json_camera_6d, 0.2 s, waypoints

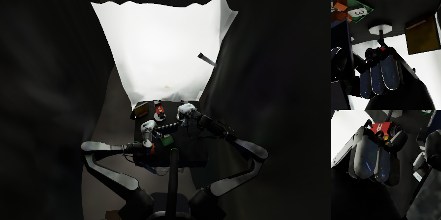R 103 75 1136, -56 61 56, 30 78 -55, 30, tips 33 98 65, 35 44 71, 21 72 4, 37 72 -9, 51 70 -22. L -37 150 1164, 83 12 54, -26 -78 57, 3, tips 28 -86 78, 25 -56 79, 14 -73 20, 29 -74 7, 44 -78 -6. Camera 1182, -1 -54 -84
{"right": {"position": [0.103, 0.075, 1.136], "rotation": [0.771, 0.139, 0.621, 0.303, 0.778, -0.550], "gripper": 0.030, "thumb": [0.033, 0.098, 0.065], "index": [0.035, 0.044, 0.071], "middle": [0.021, 0.072, 0.004], "ring": [0.037, 0.072, -0.009], "little": [0.051, 0.070, -0.022]}, "left": {"position": [-0.037, 0.150, 1.164], "rotation": [-0.492, 0.620, 0.611, -0.264, -0.775, 0.574], "gripper": 0.003, "thumb": [0.028, -0.086, 0.078], "index": [0.025, -0.056, 0.079], "middle": [0.014, -0.073, 0.020], "ring": [0.029, -0.074, 0.007], "little": [0.044, -0.078, -0.006]}}

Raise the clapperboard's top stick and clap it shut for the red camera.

{"right": {"position": [0.110, 0.084, 1.150], "rotation": [0.755, 0.166, 0.634, 0.297, 0.776, -0.557], "gripper": 0.037, "thumb": [0.033, 0.098, 0.065], "index": [0.035, 0.044, 0.071], "middle": [0.020, 0.072, 0.004], "ring": [0.037, 0.072, -0.009], "little": [0.051, 0.070, -0.022]}, "left": {"position": [-0.038, 0.150, 1.163], "rotation": [-0.489, 0.620, 0.614, -0.266, -0.776, 0.572], "gripper": 0.000, "thumb": [0.028, -0.087, 0.078], "index": [0.025, -0.056, 0.079], "middle": [0.014, -0.073, 0.020], "ring": [0.029, -0.074, 0.007], "little": [0.044, -0.078, -0.006]}}
